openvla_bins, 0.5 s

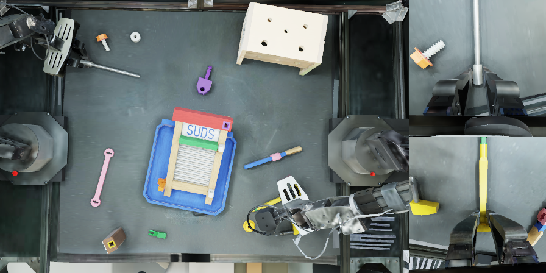R 241 173 840, 2 2 100, -40 -92 3, 10. L -346 -216 844, 21 12 97, -26 96 -7, 13. Camera 859, 2 -5 -100

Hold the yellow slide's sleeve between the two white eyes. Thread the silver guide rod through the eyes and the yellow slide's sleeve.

85 117 63 146 127 158 0 169 118 70 159 140 172 0
